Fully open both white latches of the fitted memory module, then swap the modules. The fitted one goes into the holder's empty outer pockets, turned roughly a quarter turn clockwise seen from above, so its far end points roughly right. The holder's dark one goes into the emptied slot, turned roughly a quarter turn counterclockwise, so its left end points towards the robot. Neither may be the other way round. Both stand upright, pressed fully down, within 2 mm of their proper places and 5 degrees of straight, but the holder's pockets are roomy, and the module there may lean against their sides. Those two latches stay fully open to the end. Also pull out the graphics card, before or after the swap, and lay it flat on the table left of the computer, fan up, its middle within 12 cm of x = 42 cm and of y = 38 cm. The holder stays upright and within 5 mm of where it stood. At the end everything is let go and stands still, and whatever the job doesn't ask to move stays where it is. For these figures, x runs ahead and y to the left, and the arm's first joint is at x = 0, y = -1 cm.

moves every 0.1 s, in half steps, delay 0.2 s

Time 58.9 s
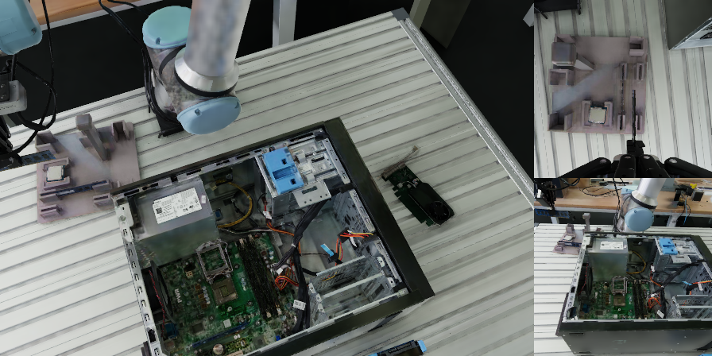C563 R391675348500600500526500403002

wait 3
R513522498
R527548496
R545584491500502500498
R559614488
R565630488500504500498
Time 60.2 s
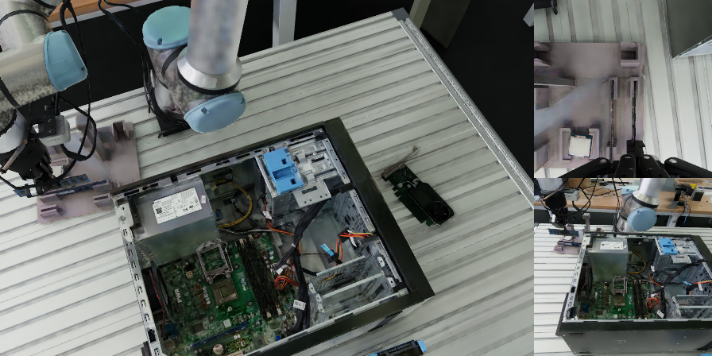C563 R402698346500600500524500403002

R511560497
R507540498
R504522499
R503512499
R501506498
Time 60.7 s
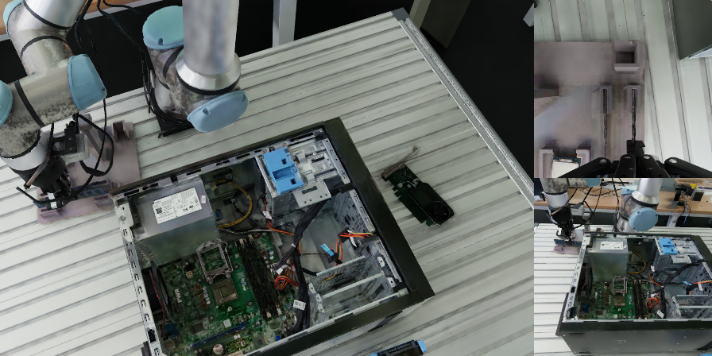C563 R404707346500600500523500403002

hold
hold
hold
hold
hold
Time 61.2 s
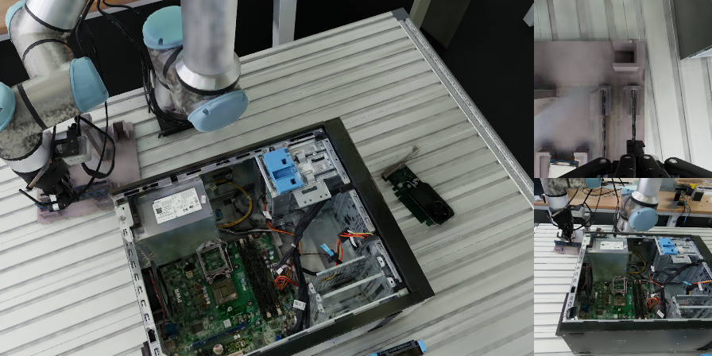C563 R404708345500600500523500403002

R500504500
R501508498
R501508498
R500512500
R500514500
R500516500
R500516500
R502514501
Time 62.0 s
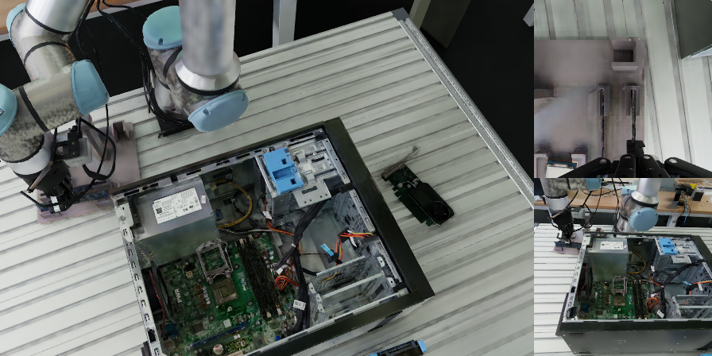C563 R404710345500600500523500403002

R502514501
R502512501
R500510500
R500510500
R500510500
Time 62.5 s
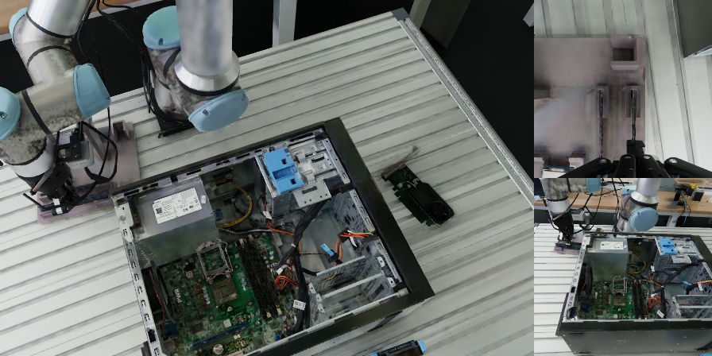C563 R404712345500600500523500403002

R500510500
R500508500
R499508502
R499508502
R499506502
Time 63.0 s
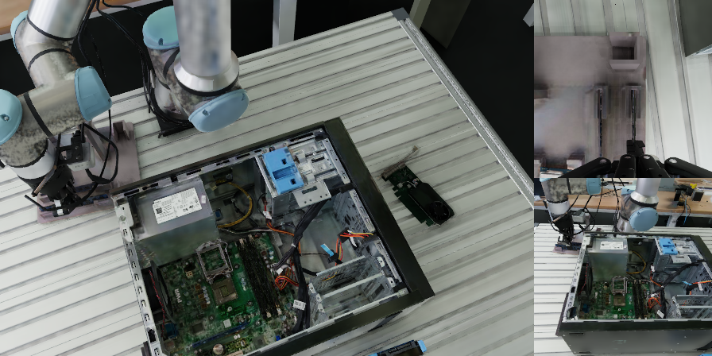C563 R404713345500600500523500403002

R500506500
R500508500
R500508500
R500508500
R500506500
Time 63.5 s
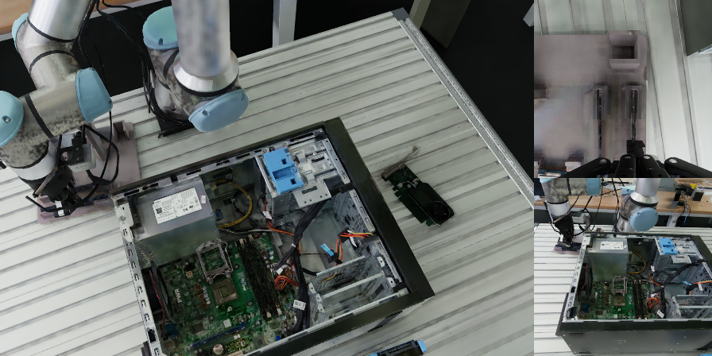C563 R404714345500600500523500403002

R500504500
R501502503
hold
R503502503
R503502503
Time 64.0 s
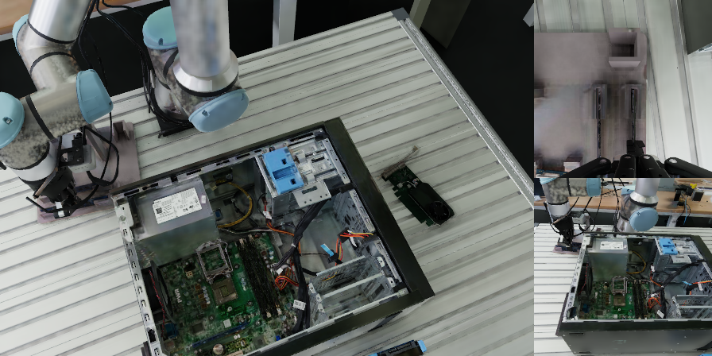C563 R404715345500600500523500403002

R503502503
R503502503
R503502503
R503502503
R503502503
R503502503
R503502503
R503500503
R503498503
R505498504
R505500504
R503502503
R501504503
R501502503
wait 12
R501502503500500500515
R501502503500500500515
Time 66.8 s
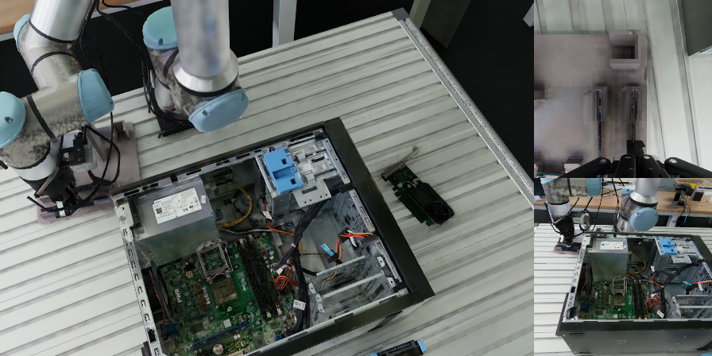C563 R404715345500600500523500403002

R501502503500500500515
R501502503500500500515
R499500502500500500505
hold
hold
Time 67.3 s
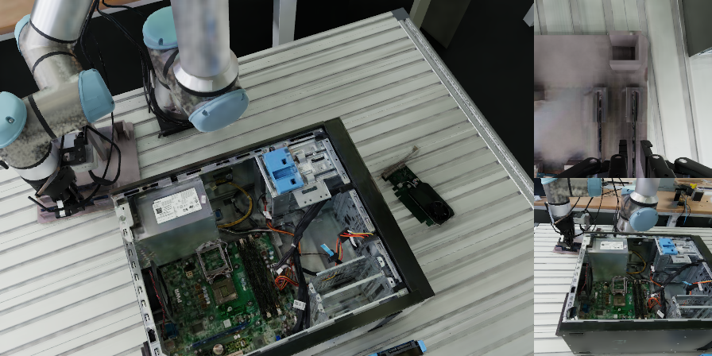C563 R405715345500600500523500403017

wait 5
R500474500
R500450500
R491442520
R484442541
R481468551
R481492553
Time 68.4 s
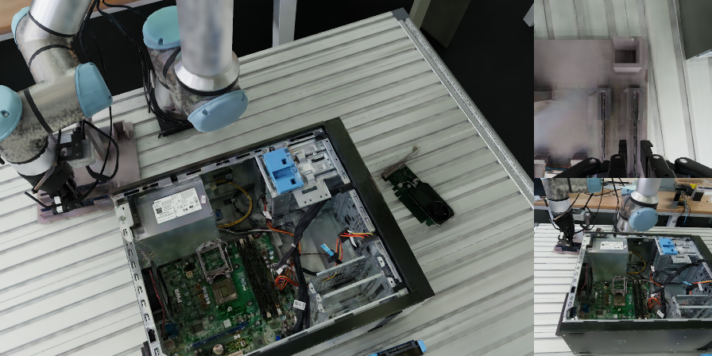C563 R404710347500600500523500403017

R487504540
R491508527
R495506515
R498504508
R499502504
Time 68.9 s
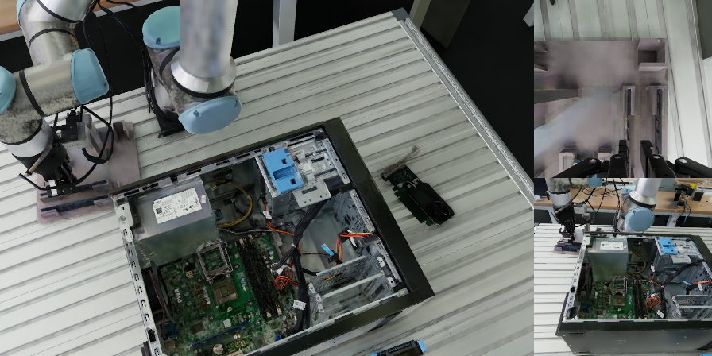C563 R402709353500600500523500403017

hold
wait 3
R501512498
R501524498
R501536498
R500544500
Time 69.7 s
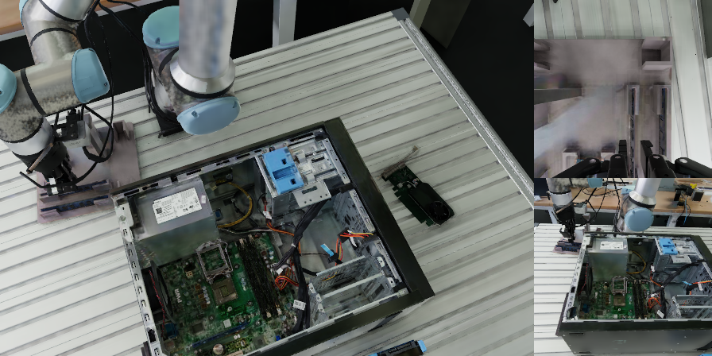C563 R402710354500600500523500403017

R500536500
R500524500
R502514501
R502508501
R502504501
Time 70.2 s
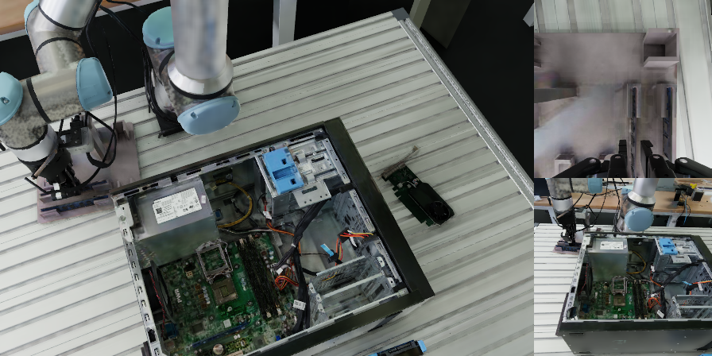C563 R402714354500600500523500403017

hold
hold
hold
R500500500500502500483
R500500500500502500483
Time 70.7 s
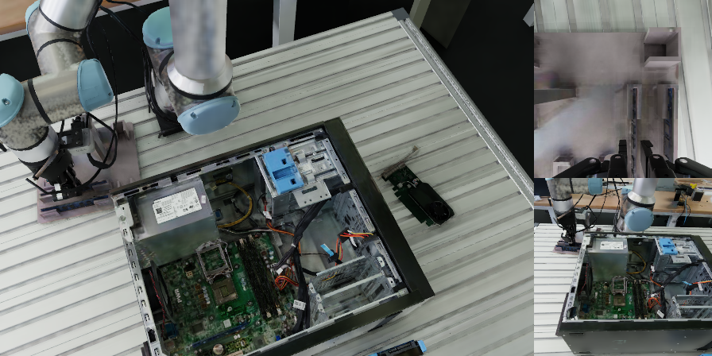C563 R402715354500600500523500403017

R500500500500500500483
hold
R500500500500500500494
hold
hold
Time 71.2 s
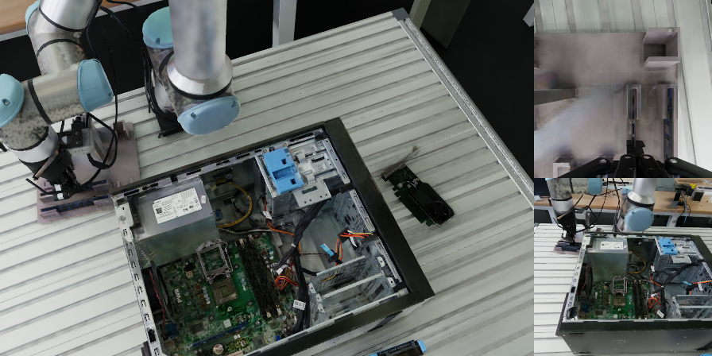C563 R402715354500600500523500403002

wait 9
R500482500
R500464500
R500444500
R498428499
R498394499
R498366499
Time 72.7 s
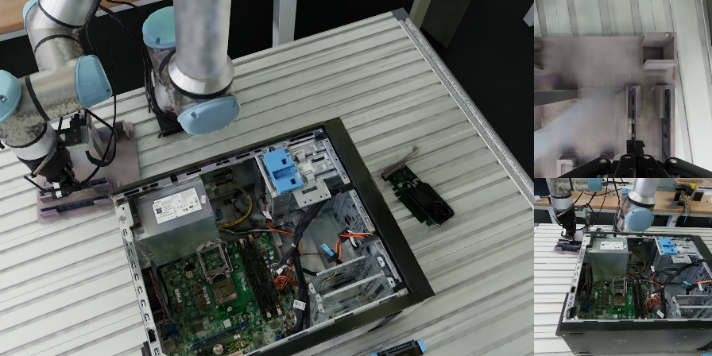C563 R402711354500600500523500403002

R498330499
R500304500
R512288495
R526282492
R573314471
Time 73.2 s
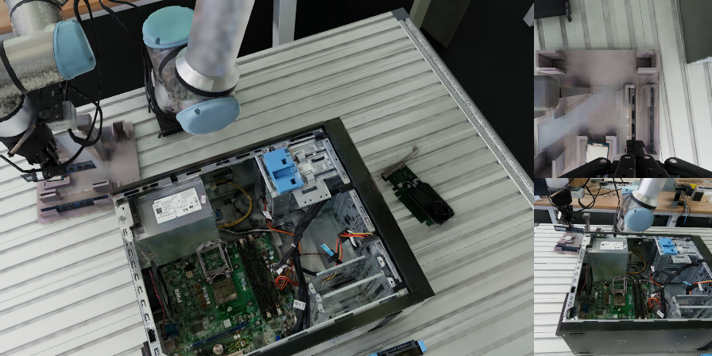C563 R402688353500600500523500403002

R617350452
R656400433500486500498
R682438420500470500498
R697466413502446501498
R706482411504428501498
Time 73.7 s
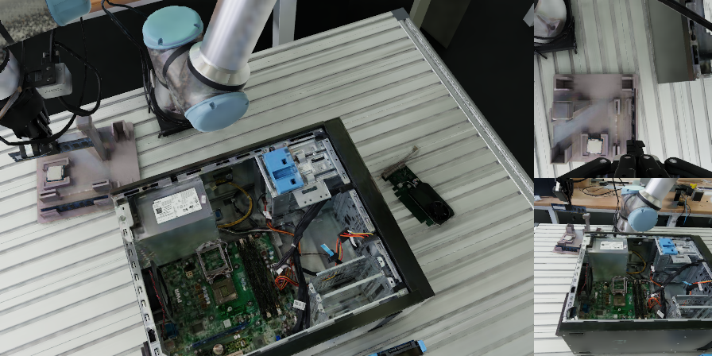C563 R416665347500600500526500403002

R709490408504414501498
R711496409504406499498
R711498407504402499498
R711498407504400499498
R711498407504400501498
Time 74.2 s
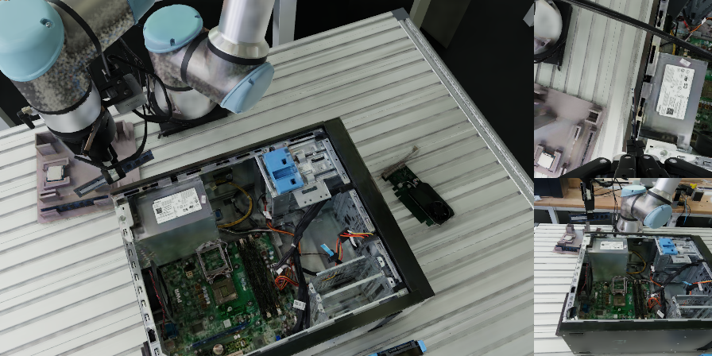C563 R447663333500600502562502422002

R713498407504398501498
R711502407504398501498
R711506407504396501498
R689536416504394499498
R670564425504390499498
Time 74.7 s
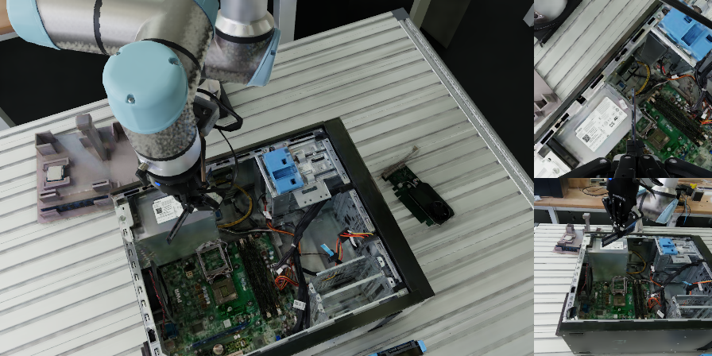C563 R478663319498600504593503464002

R625608446504394499498
R586642463504398499498
R549662478504418501498
R526672492504436501498
R511664497502460501498
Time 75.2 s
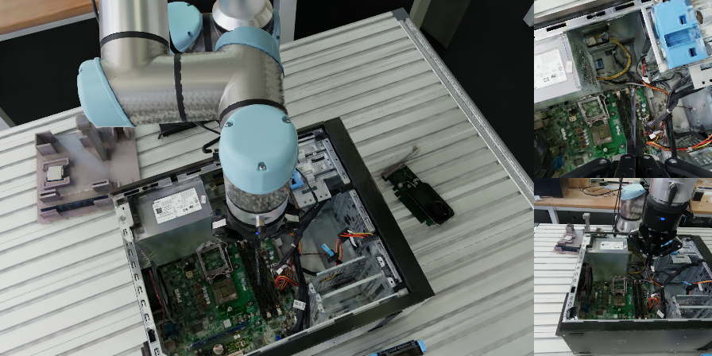C563 R499677309496600504598503518002

R504656499500476500498
R502634501500488500498
R502616501500494500498
R499580502
R499552502
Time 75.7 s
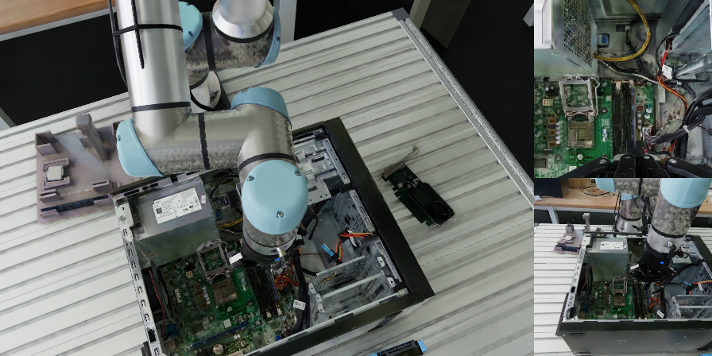C563 R500700309495600504594503534002

R499528502
R500514500
R500506500
hold
hold
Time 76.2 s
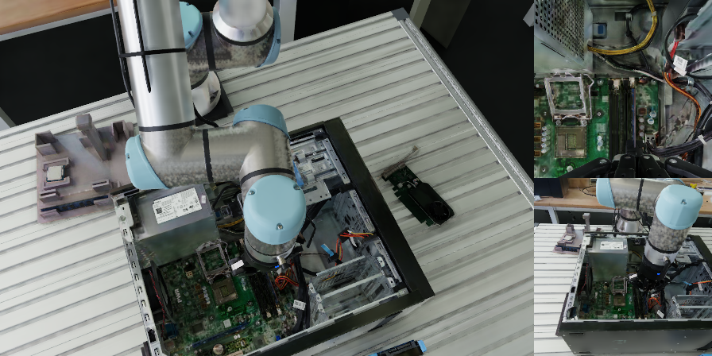C563 R500706309495600504594503535002

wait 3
R500506500
R500514500
R500520500
R500522500
R500518500
R500512500
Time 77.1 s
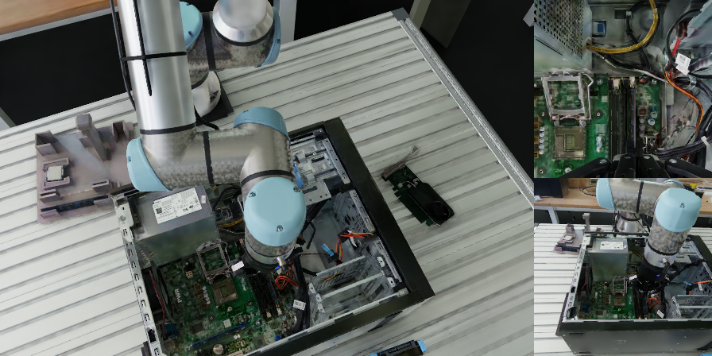C563 R500708309495600504594503535002

R500508500
R501504498
hold
R501502496
hold
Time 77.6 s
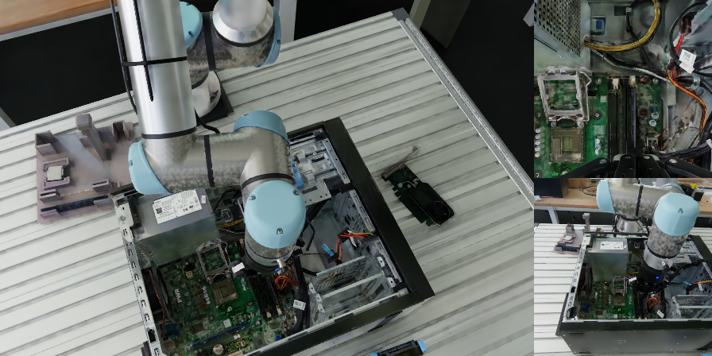C563 R500709309495600505594503535002

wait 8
R502500501
hold
hold
hold
hold
hold
R500502500
R500504500
R500504500
R500506500
R500508500
R500508500
R498508499496500499498
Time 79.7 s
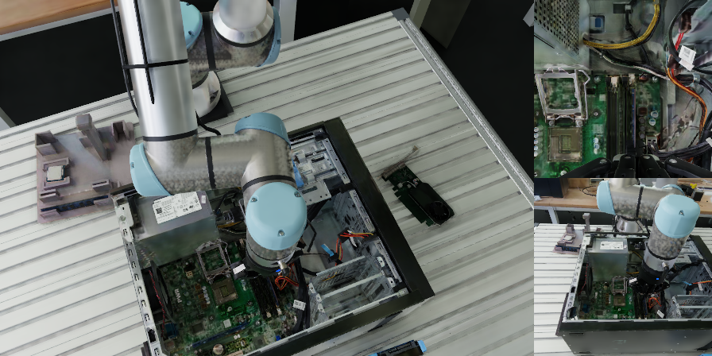C563 R501710308495600505594503535002

R498508499494500498498
R498506499492500498498
R497506501492500498498
R497506501490500497498
R497504501490500497498
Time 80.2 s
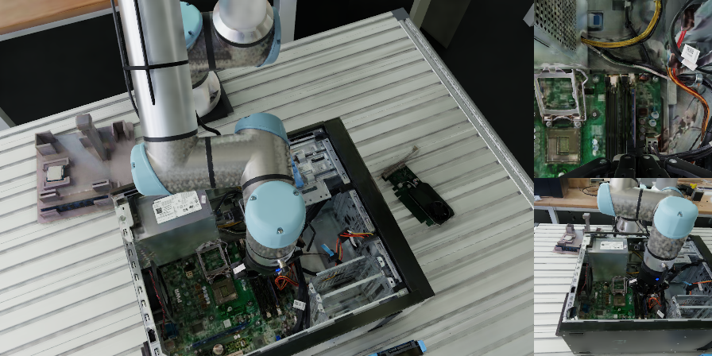C563 R501711309496600503594503535002

R497506501494500498498
R497506501
R497506501
R497508501
R497506501
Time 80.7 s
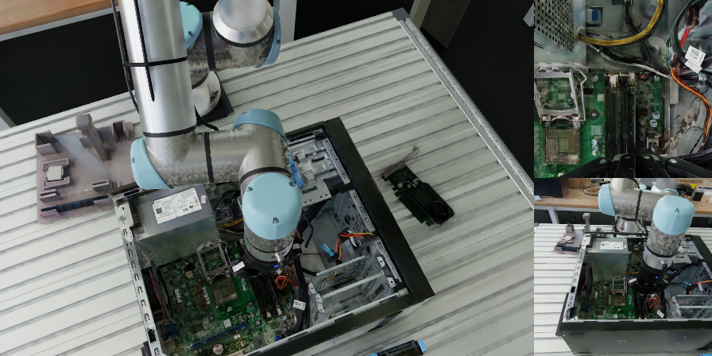C563 R501712309497600499594503535002

R497506501
R497506501
R497506501
R497504501
R497502501
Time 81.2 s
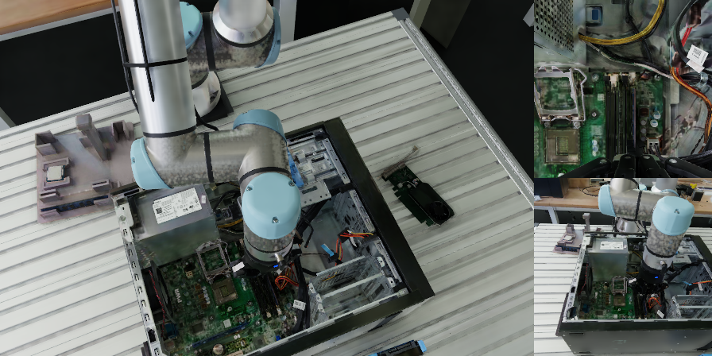C563 R500712308497600499594503535002

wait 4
R499500502500500500514
R499500502500500500513
R499500502500500500513
R500500500500500500513
R503480499
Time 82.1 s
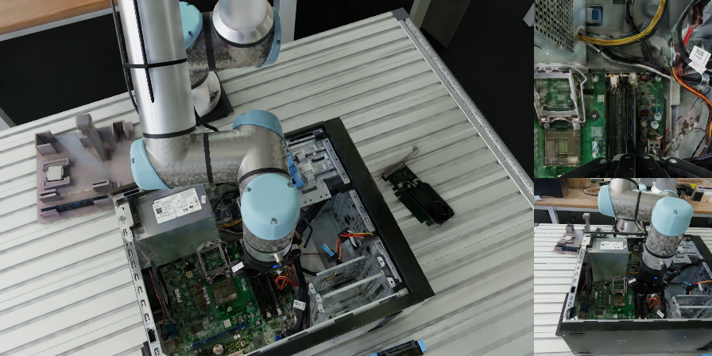C563 R500713309497600499594503535012

R503460499
R501440498
R501426496
R497410489499500497500
R495398484
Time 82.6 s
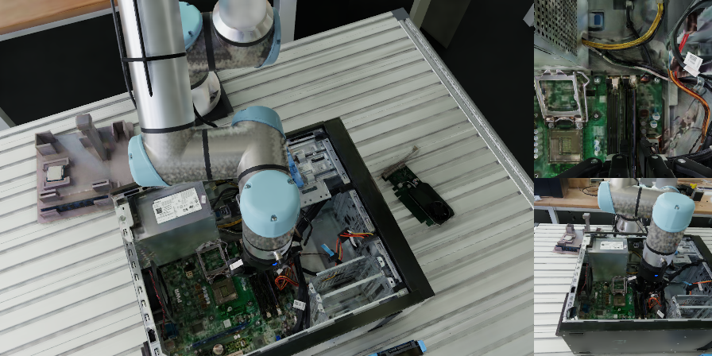C563 R500708309497600500594503535015

R494380467
R492366453499500496500
R496364434
R499364418
R503378413501500496500
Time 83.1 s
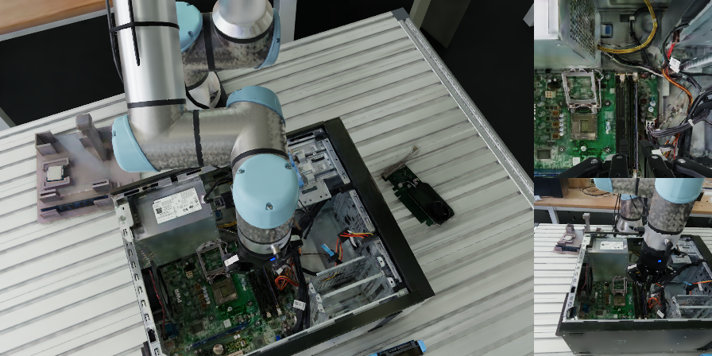C563 R499692305498600499594502535015

R505392413
R504424436
R503452457
R504474476
R502486488
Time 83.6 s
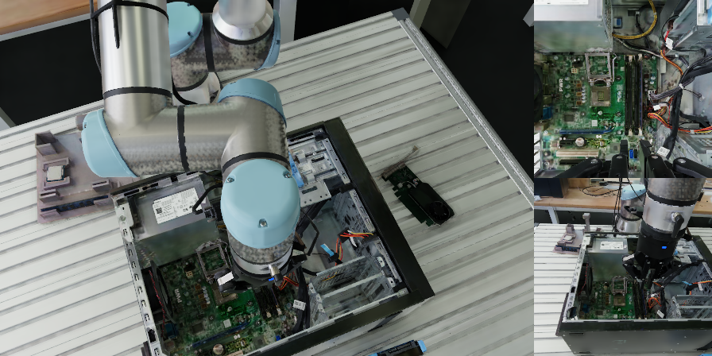C563 R499676293499600500594501535015

R502494494
R501496496
hold
hold
hold
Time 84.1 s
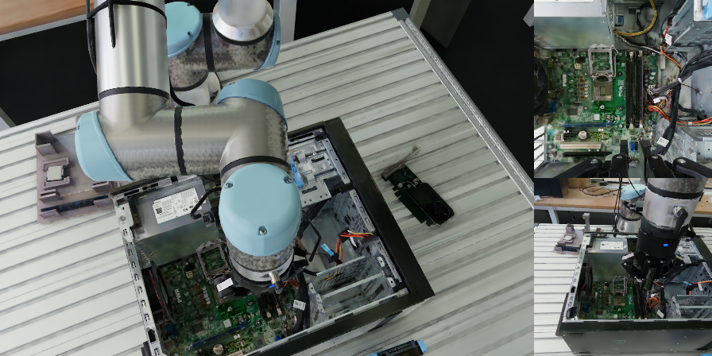C563 R500674292500600500594500535015

hold
hold
hold
hold
hold
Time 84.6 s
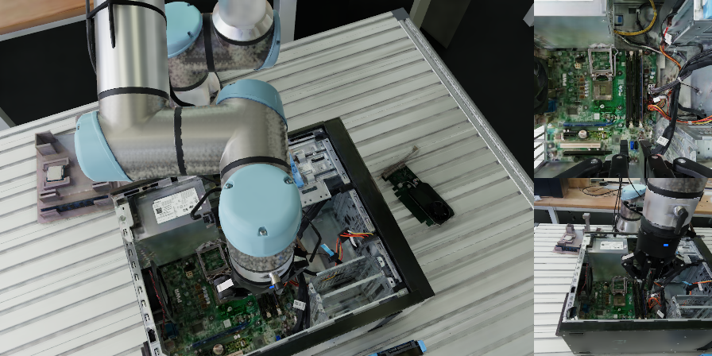C563 R500674291500600500594500535015

hold
hold
hold
hold
hold
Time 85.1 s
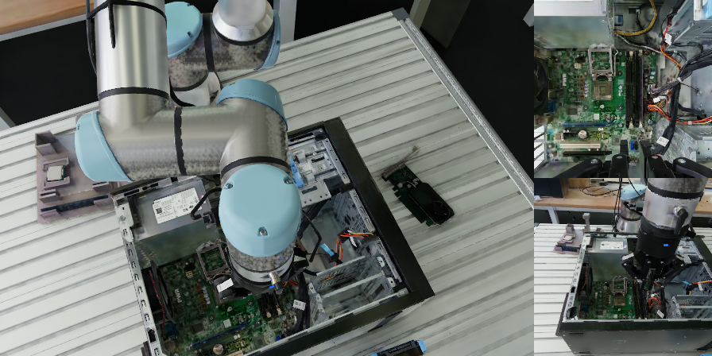C563 R500674291500600500594500535015

hold
hold
hold
hold
hold
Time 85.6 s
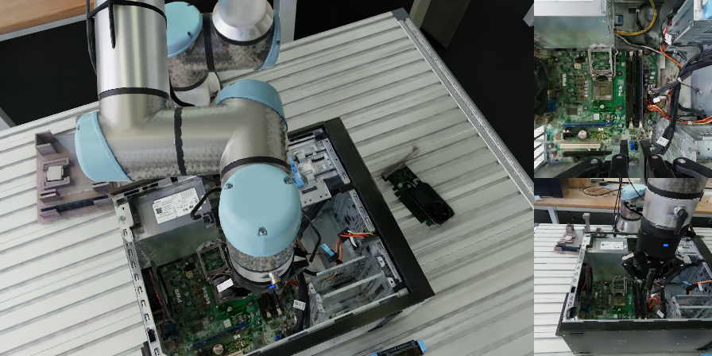C563 R500674292500600500594500535015

done
